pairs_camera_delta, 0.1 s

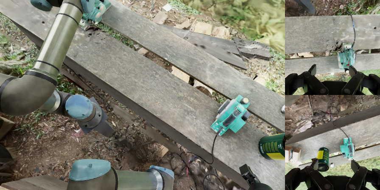R 398 296 730, 36 -3 93, -58 -79 20, 87. L -304 -452 1025, 11 6 99, -79 -61 13, 88. Camera 1202, 0 -29 -96

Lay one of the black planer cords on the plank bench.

L: position x=-110 y=-12 z=+31 rotation rx=-1.9 ry=-0.9 rz=-4.2
